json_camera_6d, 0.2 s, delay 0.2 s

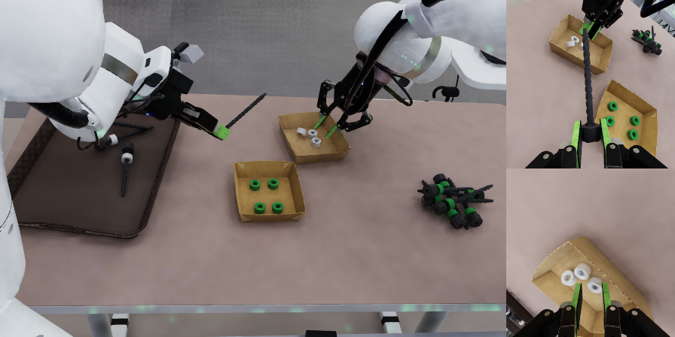R 161 -91 1107, -51 66 55, 75 66 -9, 28. L -69 -73 979, 74 41 54, 51 19 -84, 25. Camera 709, 8 -73 -67
{"right": {"position": [0.161, -0.091, 1.107], "rotation": [0.422, -0.370, 0.827, 0.750, 0.656, -0.089], "gripper": 0.028}, "left": {"position": [-0.069, -0.073, 0.979], "rotation": [0.447, -0.892, 0.065, 0.507, 0.192, -0.840], "gripper": 0.025}}

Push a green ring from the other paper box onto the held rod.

{"right": {"position": [0.138, -0.086, 1.061], "rotation": [0.501, -0.499, 0.707, 0.787, 0.602, -0.133], "gripper": 0.028}, "left": {"position": [-0.069, -0.073, 0.979], "rotation": [0.447, -0.892, 0.065, 0.507, 0.192, -0.840], "gripper": 0.000}}
